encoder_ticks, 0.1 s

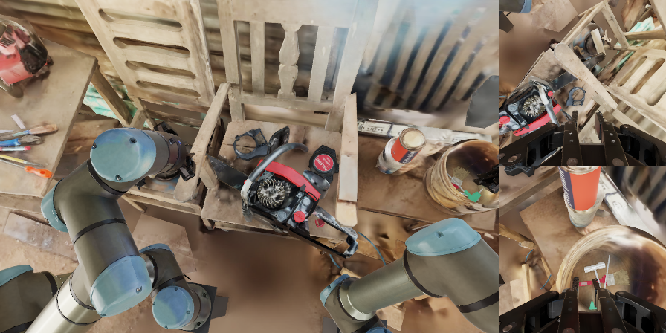R joints 41 -68 85 -105 -73 74, 569 -627 189, 20 23 -95, 84 -54 5, 21. L joints 42 -120 83 -71 -67 8, 360 257 568, 47 7 -88, 68 60 42, 28. Camera 73 -1 1198, 39 14 -91, 18 -98 -8
2514,1276,3018,854,1222,2887,21,2524,684,2998,1243,1287,2141,28

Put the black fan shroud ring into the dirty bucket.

2519,1278,3013,856,1222,2890,21,2524,684,2998,1243,1287,2141,28
